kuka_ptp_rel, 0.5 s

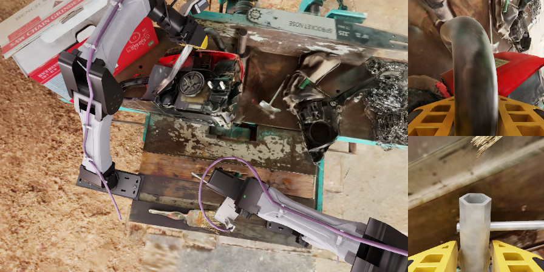R joints 75 85 43 -46 0 -87, 57 -94 24, 1 3 -100, 30 95 3, 24. L joints -11 131 129 -79 47 6, 437 103 183, -4 -74 -67, -33 -62 71, 21. Camera 54 7 808, 19 4 -98, 22 -98 0

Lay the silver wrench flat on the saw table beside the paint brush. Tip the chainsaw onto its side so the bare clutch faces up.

R: PTP_REL {A1 0.09, A2 0.08, A3 0.01, A4 -0.02, A5 0.20, A6 0.00}
R: GRIP(0.0)
L: PTP_REL {A1 -0.03, A2 -0.19, A3 -0.25, A4 0.27, A5 -0.17, A6 0.09}
L: GRIP(0.0)
